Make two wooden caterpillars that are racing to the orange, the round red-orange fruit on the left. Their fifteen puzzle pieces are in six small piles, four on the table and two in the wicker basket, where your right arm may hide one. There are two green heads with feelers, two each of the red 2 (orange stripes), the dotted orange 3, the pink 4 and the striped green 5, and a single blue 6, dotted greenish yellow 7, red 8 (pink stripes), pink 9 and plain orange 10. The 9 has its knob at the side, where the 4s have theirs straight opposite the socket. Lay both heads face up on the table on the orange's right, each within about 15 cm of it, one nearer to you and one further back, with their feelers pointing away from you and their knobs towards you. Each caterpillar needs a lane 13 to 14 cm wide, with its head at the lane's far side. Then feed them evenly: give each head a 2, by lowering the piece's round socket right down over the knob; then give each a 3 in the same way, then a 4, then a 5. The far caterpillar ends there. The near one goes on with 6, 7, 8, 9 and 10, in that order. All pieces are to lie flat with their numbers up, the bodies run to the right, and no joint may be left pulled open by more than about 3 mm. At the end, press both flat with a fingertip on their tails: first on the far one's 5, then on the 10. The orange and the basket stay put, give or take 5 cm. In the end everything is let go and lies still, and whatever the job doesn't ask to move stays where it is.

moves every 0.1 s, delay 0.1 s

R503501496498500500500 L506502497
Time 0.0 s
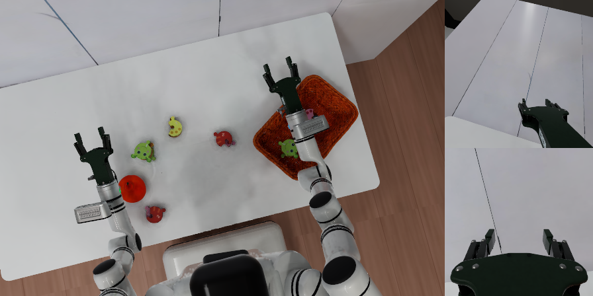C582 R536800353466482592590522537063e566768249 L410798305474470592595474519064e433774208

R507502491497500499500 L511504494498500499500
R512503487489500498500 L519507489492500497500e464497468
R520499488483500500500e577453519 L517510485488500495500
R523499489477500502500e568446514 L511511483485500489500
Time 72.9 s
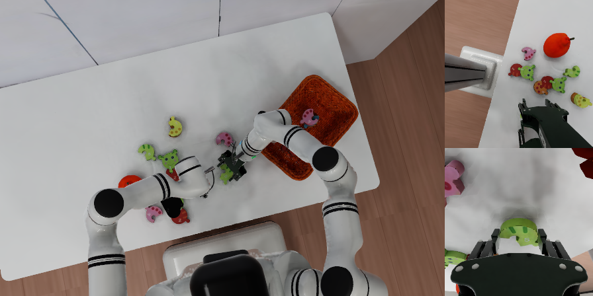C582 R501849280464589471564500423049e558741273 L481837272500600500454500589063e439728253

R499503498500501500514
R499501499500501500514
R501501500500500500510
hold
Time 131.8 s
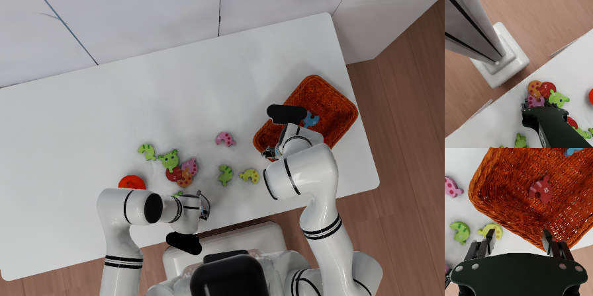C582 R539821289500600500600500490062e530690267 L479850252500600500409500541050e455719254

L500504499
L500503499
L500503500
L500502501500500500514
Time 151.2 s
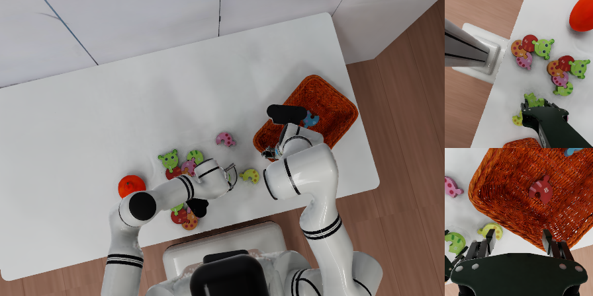C582 R539821289500600500600500490062e530690267 L498845274509599506435501576050e452731252

L481493486501470501490
L482495486501469500490
L482497484502469500490
L481498484503469500490
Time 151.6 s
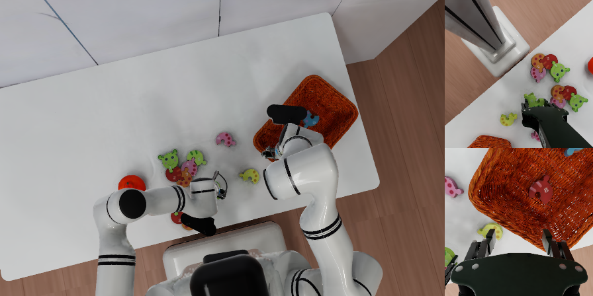C582 R539821289500600500600500490062e530690267 L490843266504599510406500535050e447726254

L482502484502474500490
L481506484502478500490
L487511489501488500490
L494514495
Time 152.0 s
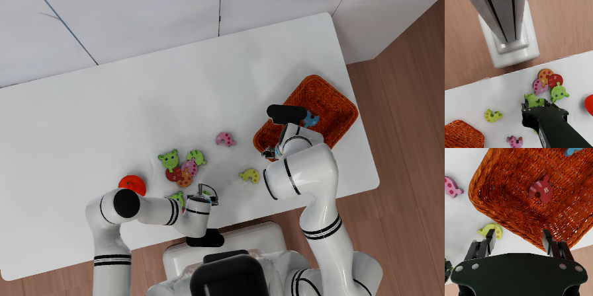C582 R539821289500600500600500490062e530690267 L484845260500599513400500504050e445727253

L499509498
L501503498
hold
hold
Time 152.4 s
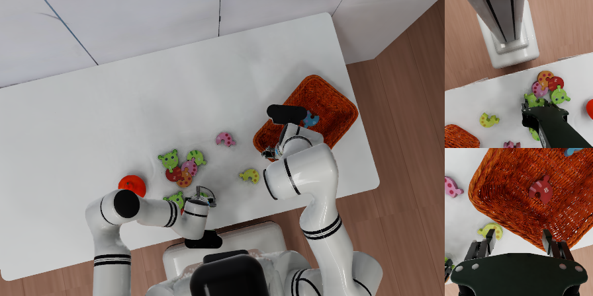C582 R539821289500600500600500490062e530690267 L483847260500599513400500505050e444729253

L501500500500498500490
hold
L500501499
L499502500
L500502500
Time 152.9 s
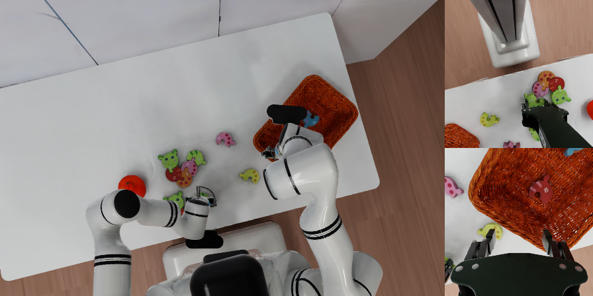C582 R539821289500600500600500490062e530690267 L483848260500599513400500503050e444729253

L500502499
L500502499
L500502500
L501502500
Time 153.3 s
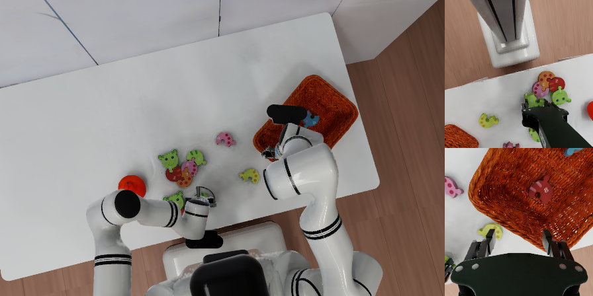C582 R539821289500600500600500490062e530690267 L483848260500599513400499503050e444730253

L501502499
L500503499
L500503499
L500503499
L500502499
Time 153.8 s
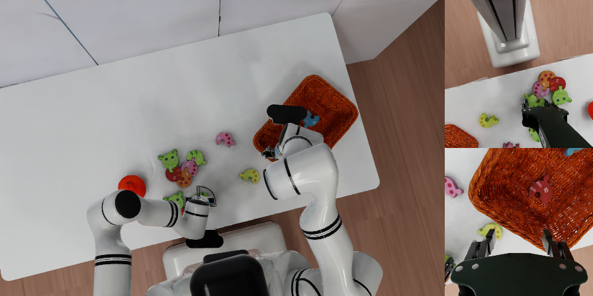C582 R539821289500600500600500490062e530690267 L483849260500599514400500503050e444730253

L500502498
L500502498
hold
hold
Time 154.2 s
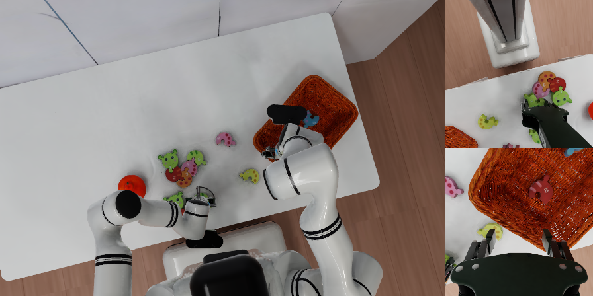C582 R539821289500600500600500490062e530690267 L483849260500599513400499503050e445731253

hold
L500502500
L500503500
L500504499
L500504499
L500503499
